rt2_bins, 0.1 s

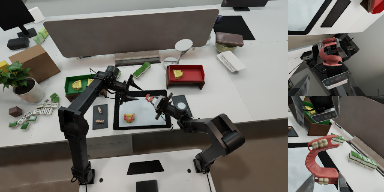R 353 -81 143, 68 72 -10, 70 -60 39, 33. L 358 -2 205, -18 -87 -46, 64 -46 62, 52. Camera -86 -1 887, 53 -3 -84, -9 -100 -2

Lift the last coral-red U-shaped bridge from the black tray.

0 128 128 128 128 128 128 170 128 128 128 128 128 128 102
